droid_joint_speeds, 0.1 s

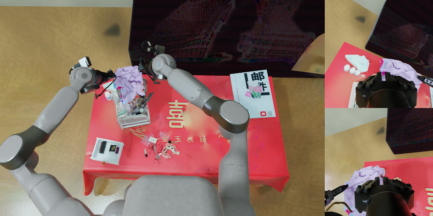R joints 21 83 -62 49 139 -34 33, 726 121 365, 41 43 -80, 11 -90 -42, 9. L joints -9 -41 44 -76 -136 31 -42, 695 252 361, 54 -23 -81, 25 -87 41, 9. Camera 63 -20 1426, 39 2 -92, 3 -100 -1

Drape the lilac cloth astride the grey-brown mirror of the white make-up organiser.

[0.08, 0.01, -0.15, -0.01, 0.09, 0.03, -0.06, 1.00, 0.00, 0.01, 0.00, -0.02, -0.01, -0.01, 0.00, 1.00]
